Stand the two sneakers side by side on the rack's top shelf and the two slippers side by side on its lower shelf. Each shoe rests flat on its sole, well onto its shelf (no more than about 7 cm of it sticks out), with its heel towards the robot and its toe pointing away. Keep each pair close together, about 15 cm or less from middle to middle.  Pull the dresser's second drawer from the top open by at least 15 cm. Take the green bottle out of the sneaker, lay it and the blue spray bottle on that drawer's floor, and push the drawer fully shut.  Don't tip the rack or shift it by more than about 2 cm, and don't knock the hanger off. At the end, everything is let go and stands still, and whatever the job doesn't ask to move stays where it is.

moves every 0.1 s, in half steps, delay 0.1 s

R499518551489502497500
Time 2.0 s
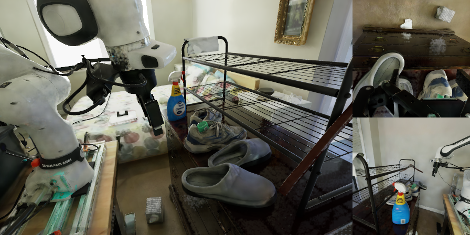C524 R482553356508597522461483590088e362457357

R498534599475506495500
R494550645465508494500
R488558667460508492500
R486560666459510490500
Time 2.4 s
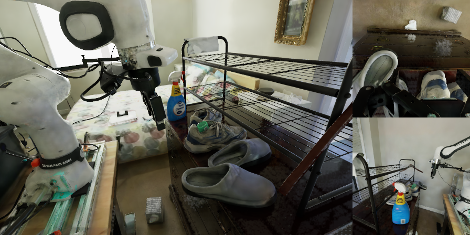C524 R482558370509599510462494592088e363456360

R488558659459510490500
R492558654459510490500
R497560654458510492500
R499568656464510493500
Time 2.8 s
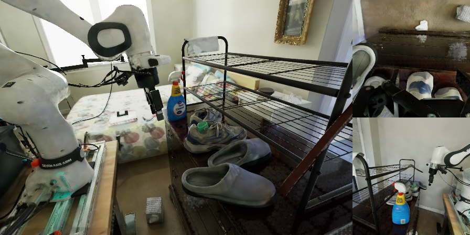C524 R480566395515598489466516593088e367453367

R502574659468508493500
R499590654482504495500
R494602647490504495500
R489618636501502496500
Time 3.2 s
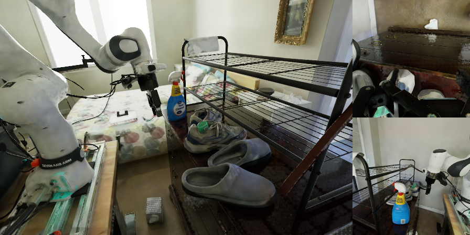C524 R477576417521594473470533590088e383448377

R483630629510500497500
R476638627514498498500
R471642625518496498500
R468646630521498500500
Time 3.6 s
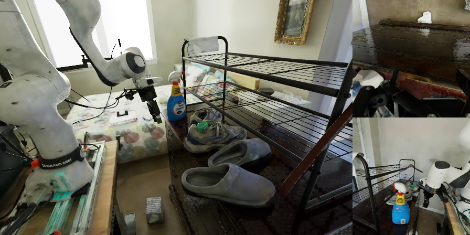C524 R473593435527593474469533589088e407449386

R465648633523498499500
R466652630523498499500
R469656627522498495500
R483662610522498491500
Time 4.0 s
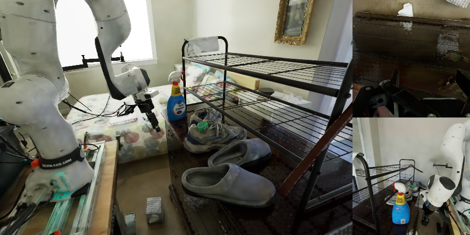C524 R468612452531594486467524591088e435458393

R497666597523500486500
R512648572520500485500
R521630552520502485500
R525610540519502486500
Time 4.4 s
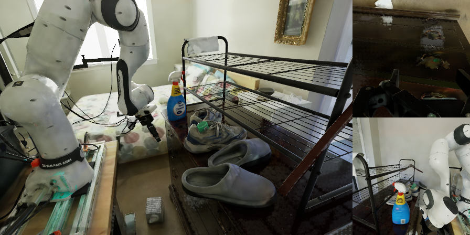C524 R466634465536593498466515593088e451475405

R527596533519502486500
R534616535525502479500
R540640540530502476500
R546634538527502481500
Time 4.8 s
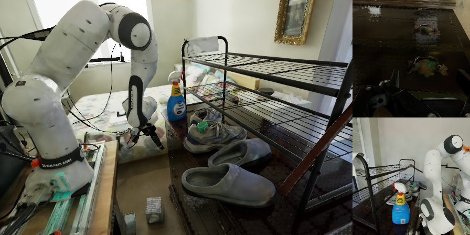C524 R470649469544590508467508594088e459489411

R548618537519502488500
R548580533510502493500
R552544532506500494500e529562491
R547516529505500496500e524538482
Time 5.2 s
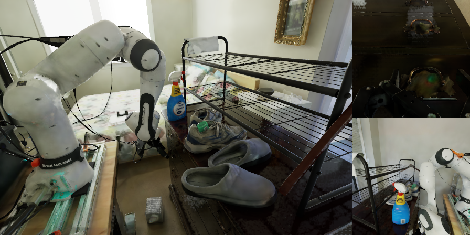C524 R476665473549586515468501595088e464505415

R543504522
R529500512
R516502505
R503504503
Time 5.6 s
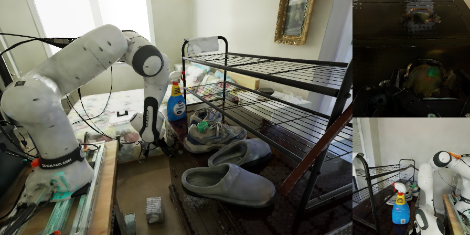C524 R482666476551585516470500595088e466509413

R497504503
R494504502
R496502501
R498502501498496501460
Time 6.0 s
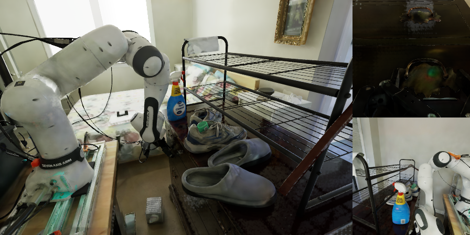C524 R483666476551585517469500595088e467509413

R500502500498498501460
R500502500500498500460
R500500500500500500460
R499500504502500499461
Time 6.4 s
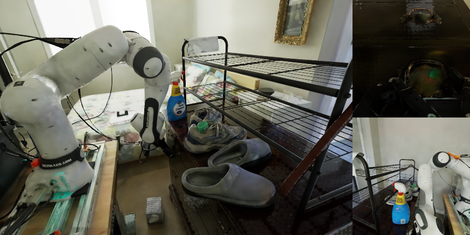C524 R482666475550585516468501595069e467509412

R499500504502500499461
R499500504502500499461
R499500504
R499500504
R499500504
R499500504
R499500504
R499500504
R499500504
R499500504
R499500504
R499500504
R499500504
R499500504
R489500499501500502490
R477500493
R458500486498500507490
R436500478497500511490
R411500470495500516490e506490486
R387502462493500523490e507488483
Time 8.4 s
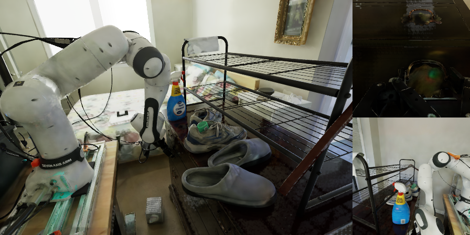C524 R482666475550585516468501595069e467509412

R371502457492500528490
R365504453489500531490
R370504455489500531490
R380504459489500531490
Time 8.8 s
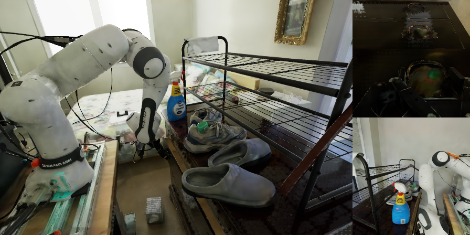C524 R472666472544589515468500595069e468509410

R403504466490500526490
R426504473492500519490
R443504480492500515490
R455504483494500513490
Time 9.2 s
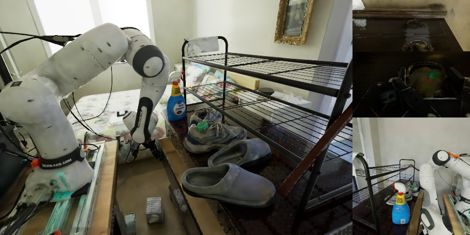C524 R464666469538592514468499595069e468507409

R457504484494500513514
R457504484494500513513
R457504484494500513513
R467504483493502511506
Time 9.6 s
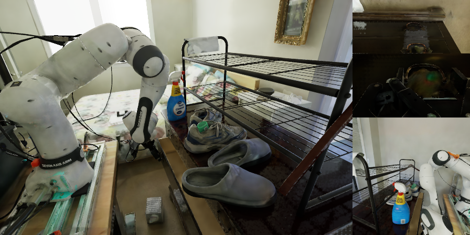C524 R461667470535593514467498594079e468508409

R488500483493504504500
R504496486
R510494491
R511494494
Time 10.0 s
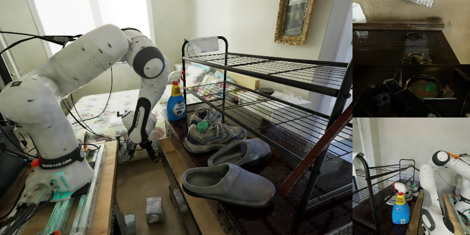C524 R457668468531594511468499595081e468508409

R511494494
R511494496
R509494495
R507496496
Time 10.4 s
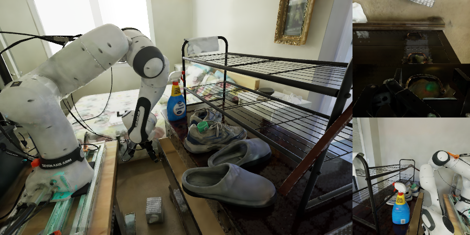C524 R458667468531594511468500595081e468508409

R503496497
hold
hold
hold
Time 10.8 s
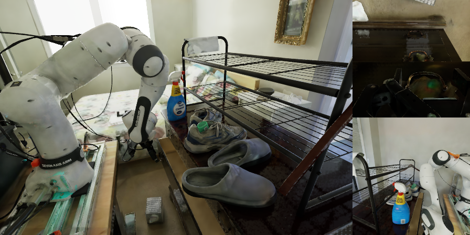C524 R459667467532594511468500595081e468507409

hold
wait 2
R506446505501500502500
R509392508499500504500
R516348512500498506500
